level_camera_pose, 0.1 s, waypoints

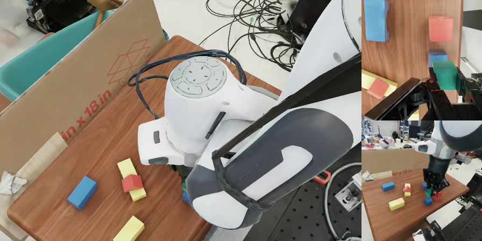R 23 757 308, 0 100 0, 78 0 -62, 29. Camera 836, 0 86 51, 100 0 0
R506689327500600500578500438029

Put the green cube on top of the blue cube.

R506696327500600500578499438000
